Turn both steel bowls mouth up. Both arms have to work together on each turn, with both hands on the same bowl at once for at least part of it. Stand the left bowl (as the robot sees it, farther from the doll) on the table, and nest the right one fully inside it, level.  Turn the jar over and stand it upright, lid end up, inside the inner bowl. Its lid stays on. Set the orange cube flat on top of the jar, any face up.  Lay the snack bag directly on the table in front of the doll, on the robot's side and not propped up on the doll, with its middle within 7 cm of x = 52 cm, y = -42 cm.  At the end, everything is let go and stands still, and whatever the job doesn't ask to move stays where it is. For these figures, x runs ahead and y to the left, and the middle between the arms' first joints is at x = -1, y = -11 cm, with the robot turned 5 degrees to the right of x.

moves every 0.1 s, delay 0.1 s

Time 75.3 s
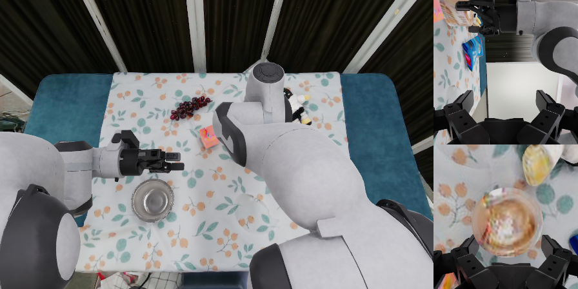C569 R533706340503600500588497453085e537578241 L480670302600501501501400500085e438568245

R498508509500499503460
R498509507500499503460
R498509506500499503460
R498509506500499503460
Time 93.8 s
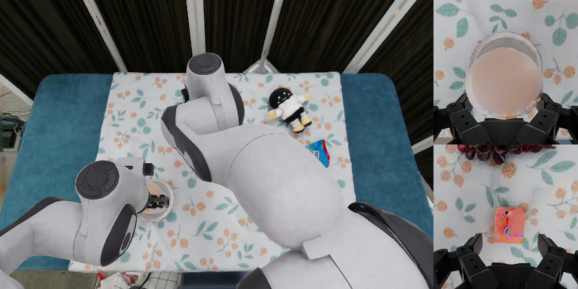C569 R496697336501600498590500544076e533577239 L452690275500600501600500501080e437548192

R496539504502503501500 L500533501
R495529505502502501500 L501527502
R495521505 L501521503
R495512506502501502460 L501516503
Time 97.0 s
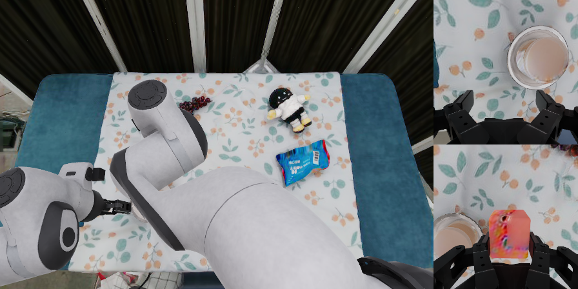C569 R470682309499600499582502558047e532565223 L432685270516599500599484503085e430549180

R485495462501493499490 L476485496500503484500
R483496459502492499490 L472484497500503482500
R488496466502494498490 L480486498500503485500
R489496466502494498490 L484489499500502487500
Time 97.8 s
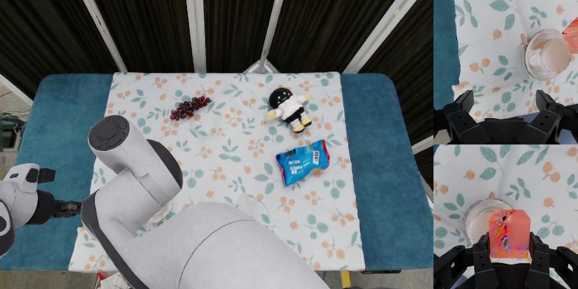C569 R457682291499600498574502567047e530562217 L414679269534594502594466503085e426549178

R498496480502496498490 L502497500499503492500
R500496483502497498490 L505497500500503493500
R502496485502497498490 L508497500500502494500
R502496486501497499490 L509497499500502494500
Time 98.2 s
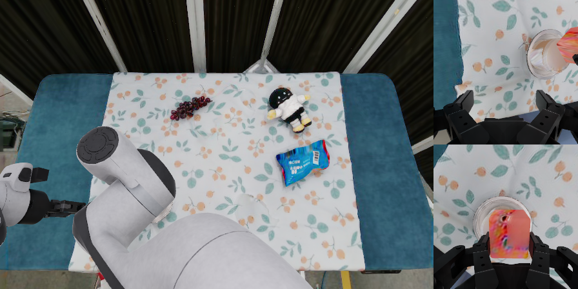C569 R453682285499600499572502570047e529561215 L411678269537593501593463503085e425549180

R503496487501498499490 L510497499500502494500
R503496487501498499490 L510497499500502494500
R503496488 L507498500500502495500
R504496490 L504499500500501497500
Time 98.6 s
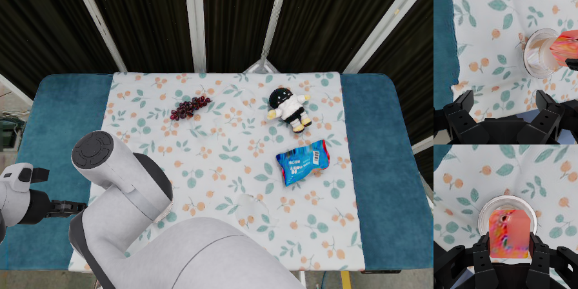C569 R451682284499600498571502571047e529561215 L412678269539592501592461502085e425549180

R506496491 L502500501
R507496493
R508496494
R507496494
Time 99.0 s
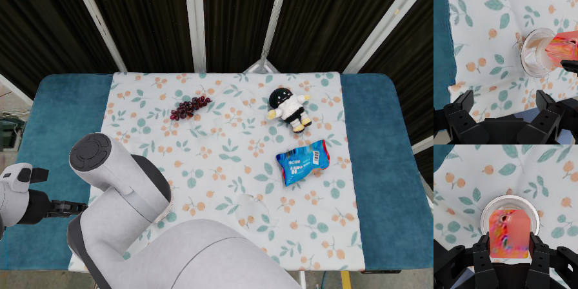C569 R450682283499600498570502571047e529561215 L413678269542591501591458501085e425549181

R507496494
R507496494
R505497496
R504498498
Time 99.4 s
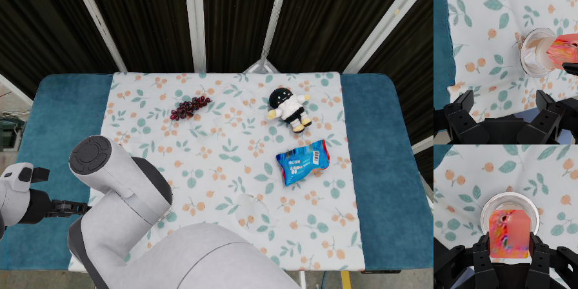C569 R451681281499600499570502571047e530561214 L413678269542591500591458501085e425549181

R502500501
R501501502
R500502503
R499502502
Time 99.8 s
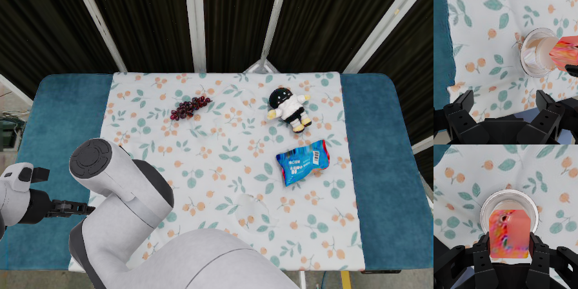C569 R453680281500600499570501571047e531560212 L413678269542591500591458501085e425549181

R498502501
R498502501
R498502501
R498502501
R499502501
R499502501
R500508498
R501515495
R502518494
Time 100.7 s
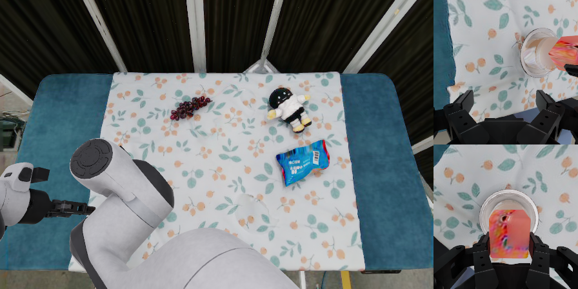C569 R452681281500600500570501571047e530560213 L413678269542591500591458501085e425549181

R503519494
R502515495
R501511497
R501507498
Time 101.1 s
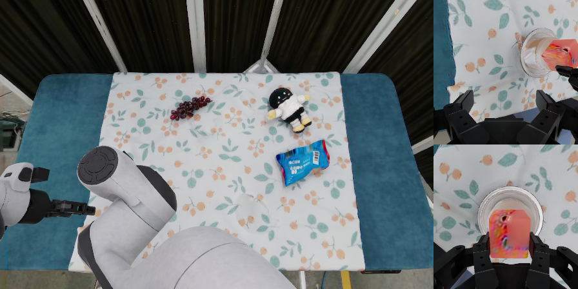C569 R453686279500600499570501572047e529561214 L413678269542591500591458501085e425549181

R501507499
R501508499
R501508499
R501508499500500500531
R501508499500500500531
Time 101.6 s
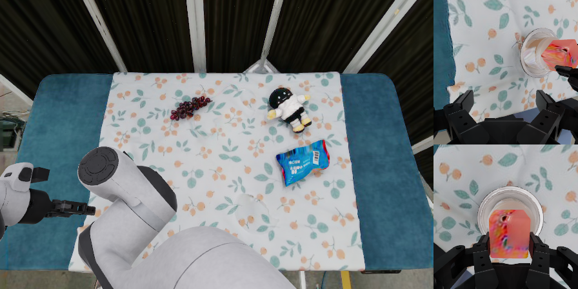C569 R453687279500600499570501572047e529561214 L413678269542591500591458501085e425549181

R501508499500500500531
R501505499500500499523
R500500499500500500513
R499496500
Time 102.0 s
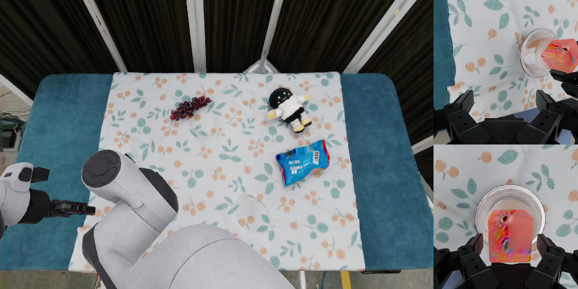C569 R453690279500600499570500572076e528562215 L413678269542591500591458501085e425549181

R499494500
R499495500
R500495499
R500495499
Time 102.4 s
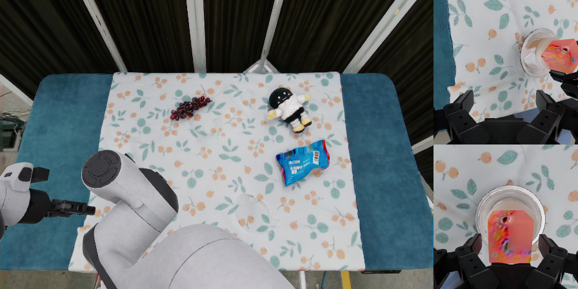C569 R453690279500600500570500572078e528562215 L413678269542591500591458501085e425549181

R500496499
R500498498
R501499498
R501488498
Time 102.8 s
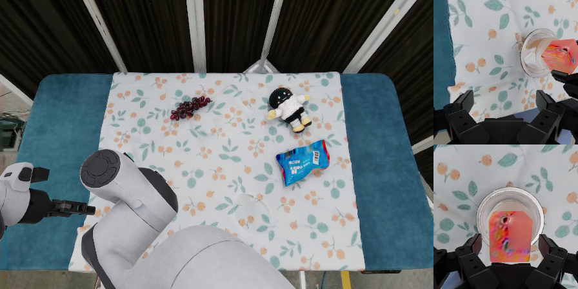C569 R453688279499600500570500572078e529561214 L413678269542591500591458501085e425549181

R502476498
R509459498499500501500
R516447498499500503500
R530456496499500506500
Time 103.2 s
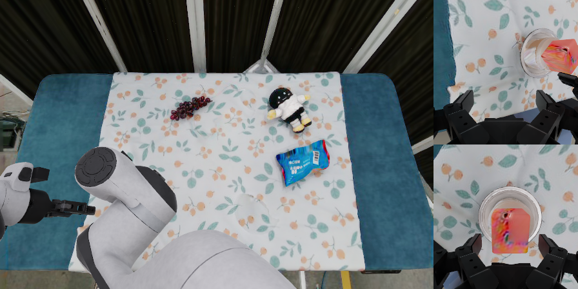C569 R453682279499600501570500572078e531559212 L413678269542591500591458501085e425549181

R543470493499499508500
R551486490499499509500
R554495489499499510500
R553499489500498511500
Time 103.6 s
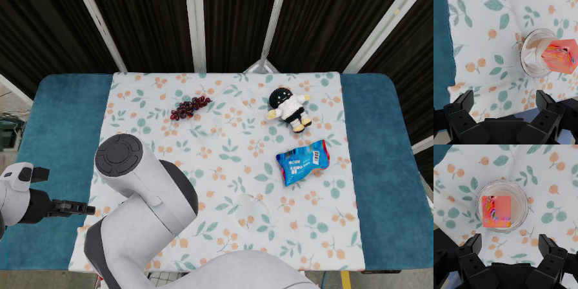C569 R463672279493600500570505571078e540554204 L413678269542591500591458501085e425549181

R551498490500498511500
R552497491501498511500
R552495492502499511500
R551495493502499511500
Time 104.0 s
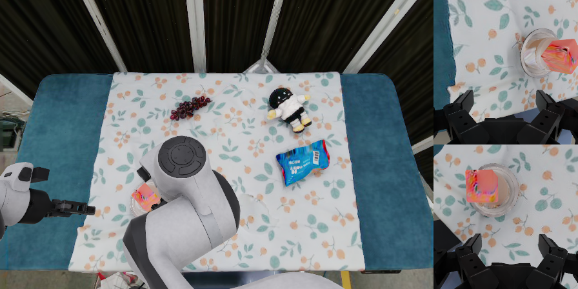C569 R476672278485599498570512571078e547550198 L413678269542591500591458501085e425549181

R547495493502499511500
R541495494502499510500
R534495494502499508500
R527496495502499507500
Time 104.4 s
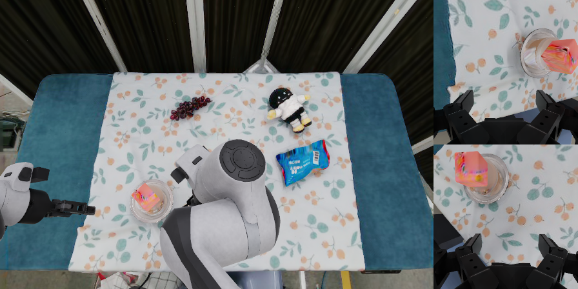C569 R491671276475597498568519570078e555548190 L413678269542591500591458501085e425549181

R521497496502499506500
R517498497502498505500
R515499498502499505500
R513499499502499504500
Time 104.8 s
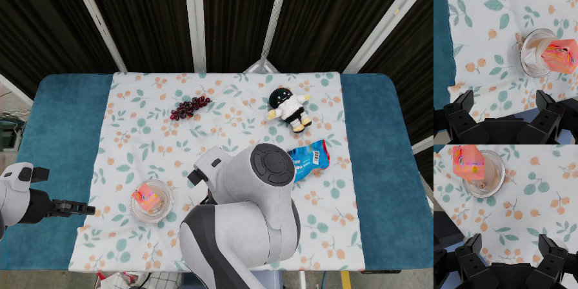C569 R497670275471596498567522571078e558548186 L413678269542591500591458501085e425549181

R513499499502499504500
R512499500502499504500
R512499500501499504500
R510499500501499504500
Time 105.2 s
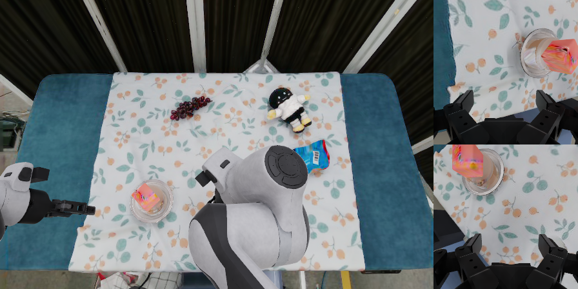C569 R500670275468595499566523571078e560548185 L413678269542591500591458501085e425549181

R507499500501499503500
R504499499
R502499499
R502500499
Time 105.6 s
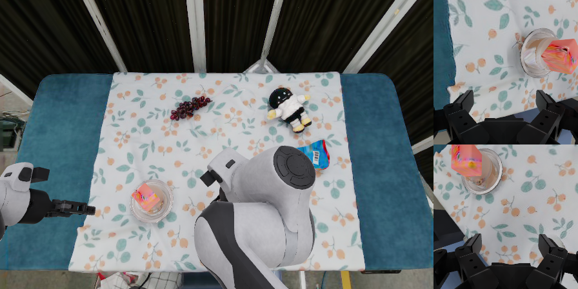C569 R502670275467595499566524571078e561548184 L413678269542591500591458501085e425549181

hold
R502500500
hold
hold
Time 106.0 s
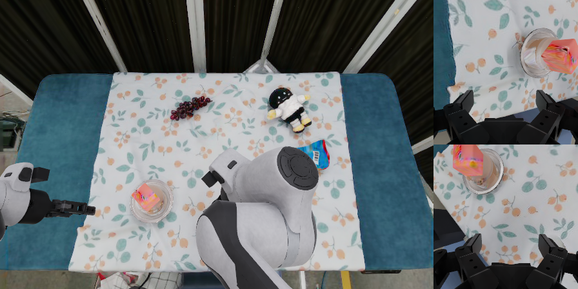C569 R502670275466594499565524572078e561548184 L413678269542591500591458501085e425549181

hold
hold
hold
hold
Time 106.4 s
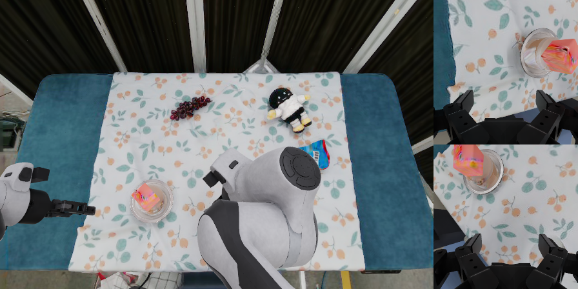C569 R502669275466594499565525572078e561548183 L413678269542591500591458501085e425549181

hold
hold
hold
hold
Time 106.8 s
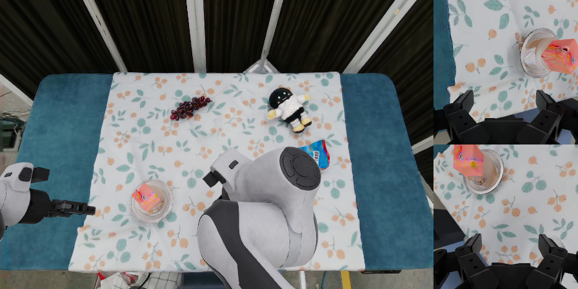C569 R502669275466594499565525572078e561548183 L413678269542591500591458501085e425549181

hold
hold
hold
hold
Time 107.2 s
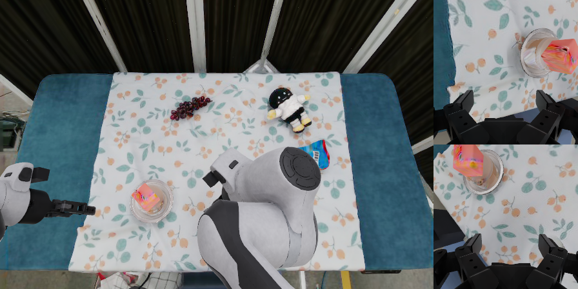C569 R502669275466594499565524572078e561548183 L413678269542591500591458501085e425549181

hold
hold
hold
hold
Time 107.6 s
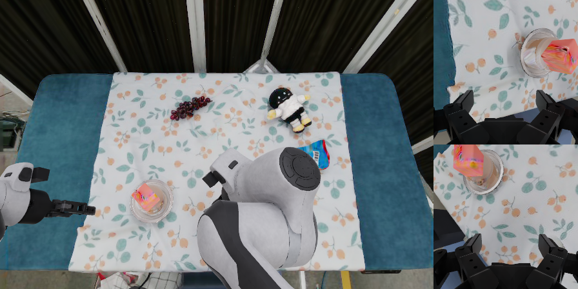C569 R502669275466594499565524572078e561548183 L413678269542591500591458501085e425549181

done
